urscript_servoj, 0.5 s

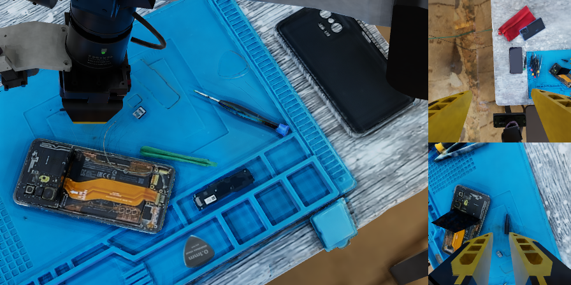R joints 45 147 135 -65 -16 -22, 354 21 42, -4 35 -94, 93 -34 -16, 25. L joints 13 78 98 -84 6 12, 275 443 307, 46 -1 -89, -2 -100 0, 94. Camera 56 30 667, 28 -16 -95, -50 -87 0
servoj([0.7921, 2.5700, 2.3629, -1.1302, -0.2768, -0.3767]) # right
rq_move(186) # right
servoj([0.2260, 1.3548, 1.7176, -1.4655, 0.1131, 0.2127]) # left
rq_move(0) # left

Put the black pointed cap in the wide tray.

servoj([0.7867, 2.5692, 2.3548, -1.1006, -0.2701, -0.3579]) # right
rq_move(189) # right
